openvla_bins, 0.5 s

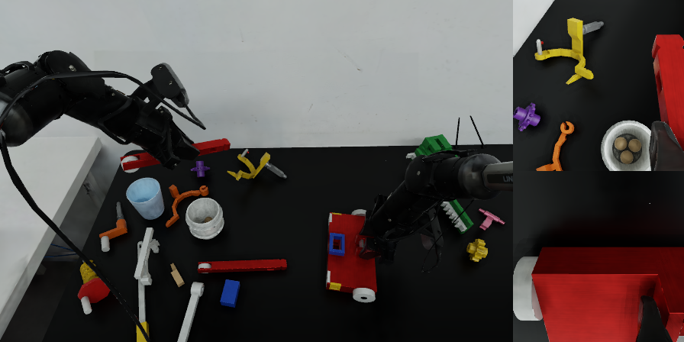R 224 150 645, -22 63 75, -18 73 -66, 36. L -115 -38 543, 54 30 79, 47 67 -58, 18. Camera 635, -4 -68 -73

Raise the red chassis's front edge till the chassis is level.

128 130 128 127 128 128 0 163 135 167 130 165 153 0
